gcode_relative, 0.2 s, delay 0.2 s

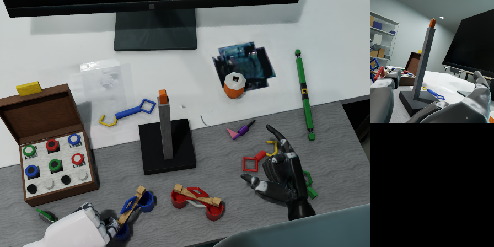R 396 -123 148, 49 79 37, 77 -59 24, 95, tips 3 63 175, 4 179 178, -7 91 119, -27 92 121, -46 95 119. L 343 178 87, 49 -52 -70, -18 -85 50, 0, tips 14 112 161, 16 139 166, 22 103 108, 41 105 108, 58 110 104. Camera 107 80 868, 47 -10 -88, -20 -98 0

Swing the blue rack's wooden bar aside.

T2 G91 G1 X-4.4 Y-6.8 Z0.8
